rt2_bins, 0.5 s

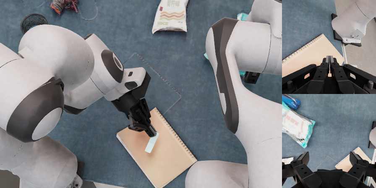R 325 -238 310, 0 -1 -100, -100 -5 0, 85. L 166 -18 106, -45 -63 -63, -84 7 53, 2. Camera -195 -54 1358, 35 6 -94, 17 -99 0

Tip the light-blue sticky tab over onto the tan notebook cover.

0 128 128 128 128 128 128 0 127 119 114 121 121 125 255
